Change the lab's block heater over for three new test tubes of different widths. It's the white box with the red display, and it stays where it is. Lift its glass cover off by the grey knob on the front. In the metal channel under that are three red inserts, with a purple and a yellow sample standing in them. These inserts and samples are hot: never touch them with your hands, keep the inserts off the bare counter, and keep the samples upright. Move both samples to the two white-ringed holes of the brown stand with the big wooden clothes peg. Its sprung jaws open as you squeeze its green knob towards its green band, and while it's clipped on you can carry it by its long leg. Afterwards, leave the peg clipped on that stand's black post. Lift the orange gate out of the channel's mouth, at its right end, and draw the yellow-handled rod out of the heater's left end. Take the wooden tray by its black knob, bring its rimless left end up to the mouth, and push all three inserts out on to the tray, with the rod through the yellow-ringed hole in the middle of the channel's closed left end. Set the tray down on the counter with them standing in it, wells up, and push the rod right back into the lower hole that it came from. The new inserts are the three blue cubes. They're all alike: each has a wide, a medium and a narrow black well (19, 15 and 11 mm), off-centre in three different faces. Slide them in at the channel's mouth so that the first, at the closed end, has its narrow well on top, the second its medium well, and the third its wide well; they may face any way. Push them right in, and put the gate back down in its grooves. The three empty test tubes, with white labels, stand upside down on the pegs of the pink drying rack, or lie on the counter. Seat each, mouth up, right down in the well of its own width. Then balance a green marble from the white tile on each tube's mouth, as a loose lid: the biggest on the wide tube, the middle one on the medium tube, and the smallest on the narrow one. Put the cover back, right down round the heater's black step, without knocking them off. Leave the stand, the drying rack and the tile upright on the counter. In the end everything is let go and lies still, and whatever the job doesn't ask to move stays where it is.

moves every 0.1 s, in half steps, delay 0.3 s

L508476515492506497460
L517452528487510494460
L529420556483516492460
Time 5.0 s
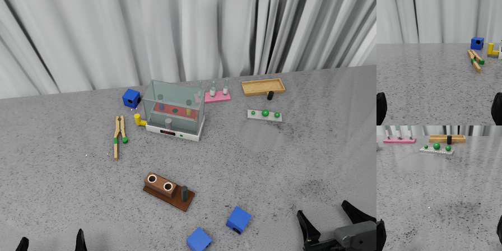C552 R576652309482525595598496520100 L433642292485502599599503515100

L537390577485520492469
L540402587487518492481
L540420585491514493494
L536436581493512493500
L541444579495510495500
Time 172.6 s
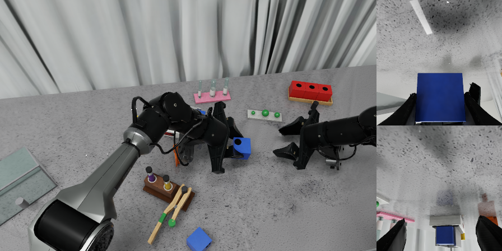C552 R560647349443576532456505410061 L533640340569572505508485598040

R503524488488498501500 L550534454482508496490
R503524490488498501500 L546534453482508498490
R503524490490498503500 L530522465486506498490
R503524490490500503500 L515508478490502499490
R503522492490500501500 L508498485494500499490
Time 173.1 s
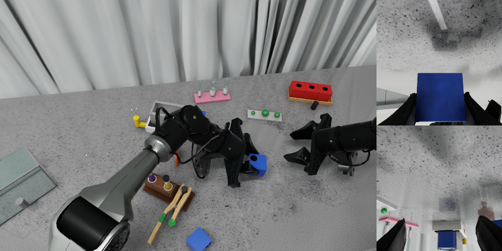C552 R565647346446578532455506411061 L543647333570571495514494599040

R500518496492500501500 L506494487
R500514498 L504494484
R500508498 L504494484
L504496486
L501494488
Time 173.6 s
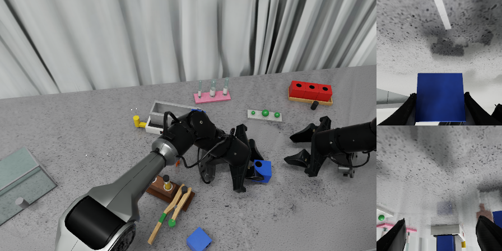C552 R565650346446579530455502411061 L545650332570571492514497599040

L501508492
L500520496
L500528498
L500526502
L502524504
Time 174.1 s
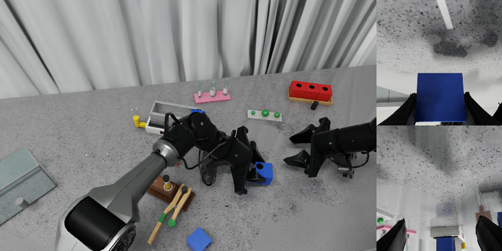C552 R565650345445579529455501411061 L546651330570571491514499599040

L502522504
L502526504
L500528504
L500530502
L500524502
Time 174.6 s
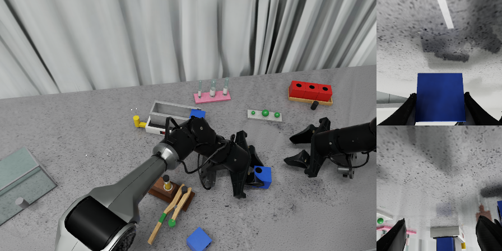C552 R565650345445579529455501411061 L546654329570570491514499599040

L500518502
L500512502
L500510502
L500512502
L500512502
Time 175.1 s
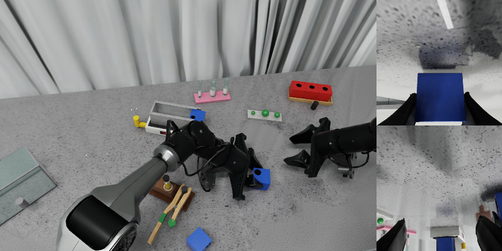C552 R565650345445579529455501411061 L546657329570570491514499599040

L500510502
L500504502
hold
hold
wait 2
L500498502500500500521
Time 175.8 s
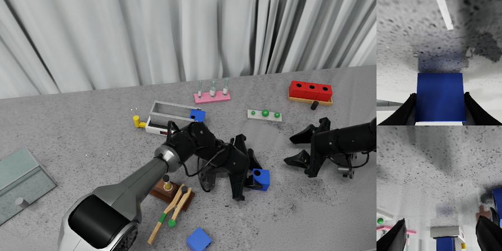C552 R565650345445579529455501411061 L546658330570571491514499599040

L500498500500500500521
L500498500500500500517
hold
hold
hold
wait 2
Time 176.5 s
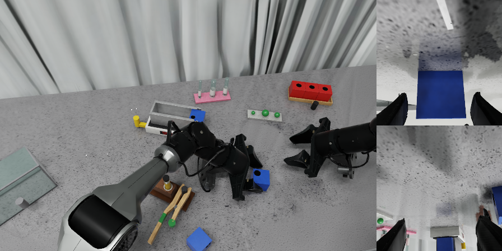C552 R565650345445579529455501411061 L546658330570571491514499599059

hold
L488474501
L478450501
R489498489502494500500 L467428506504498500500
R481498477502488502500 L460414513510496501500
R475496471504484502500 L460420515512494501500
R464490461506480503500 L457426519514492502500
R459486457508478503500 L453430524516490502500
R453486452508476503500 L450430528520488502500
